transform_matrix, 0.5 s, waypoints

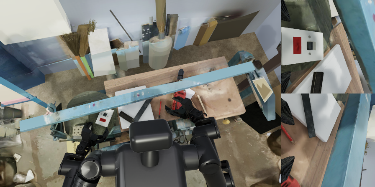R 335 -171 115, 60 53 -59, 66 -75 0, 65. L 248 276 56, 75 -34 -57, -42 -91 0, 95. Camera 5 30 1287, 33 -2 -95, -8 -100 -1
right matrix: 0.451 0.656 0.605 0.335 0.388 -0.754 0.529 -0.171 0.804 -0.004 -0.595 0.115; gripper: 0.065
left matrix: 0.518 -0.415 0.748 0.248 -0.236 -0.910 -0.341 0.276 0.822 0.000 -0.569 0.056; gripper: 0.095

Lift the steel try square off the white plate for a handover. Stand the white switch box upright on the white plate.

right matrix: 0.332 0.828 0.451 0.282 0.489 -0.560 0.668 0.025 0.806 -0.001 -0.591 0.074; gripper: 0.064
left matrix: 0.518 -0.415 0.748 0.249 -0.238 -0.910 -0.340 0.276 0.822 -0.002 -0.570 0.056
